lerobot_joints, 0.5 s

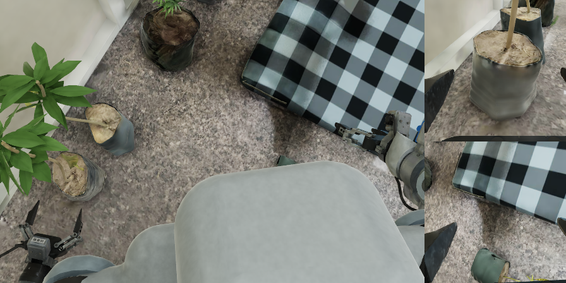R joints -116 54 46 120 68 -32 6, 272 -303 205, 58 25 -78, -16 -90 -41, 101. L joints 105 -74 -55 -67 -27 -42 52, 195 390 126, 91 -31 -27, -32 -95 0, 101. Camera 63 49 1371, 18 -3 -98, -14 -99 0
{"right_j1.pos": -116.1, "right_j2.pos": 53.9, "right_j3.pos": 45.6, "right_j4.pos": 120.4, "right_j5.pos": 67.7, "right_j6.pos": -31.8, "right_j7.pos": 6.0, "right_grip.pos": 100, "left_j1.pos": 105.0, "left_j2.pos": -73.8, "left_j3.pos": -55.2, "left_j4.pos": -67.1, "left_j5.pos": -27.4, "left_j6.pos": -42.3, "left_j7.pos": 52.3, "left_grip.pos": 100}

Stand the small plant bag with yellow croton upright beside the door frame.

{"right_j1.pos": -111.2, "right_j2.pos": 57.1, "right_j3.pos": 45.9, "right_j4.pos": 118.0, "right_j5.pos": 106.4, "right_j6.pos": -35.4, "right_j7.pos": 29.1, "right_grip.pos": 100, "left_j1.pos": 105.8, "left_j2.pos": -74.0, "left_j3.pos": -56.0, "left_j4.pos": -68.2, "left_j5.pos": -27.7, "left_j6.pos": -42.1, "left_j7.pos": 52.5, "left_grip.pos": 100}
